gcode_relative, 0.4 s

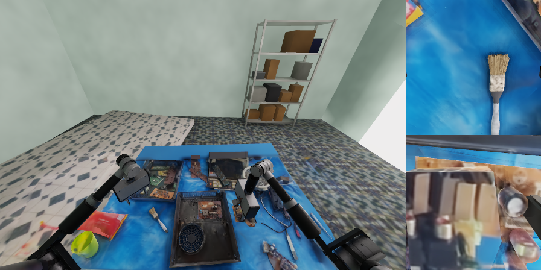R 534 -184 105, -2 10 -100, 99 14 -1, 63. L 575 354 149, 10 10 -99, 72 -69 0, 81. Base. Camera 138 1 820, 85 1 -53, 2 -100 0

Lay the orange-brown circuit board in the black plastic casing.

T1 G91 G1 X-4.9 Y17.8 Z21.4 A0.3 B-0.3 C0.3 S22.3
T2 G91 G1 X0.0 Y0.0 Z0.0 A0.0 B0.0 C0.0 S82.0
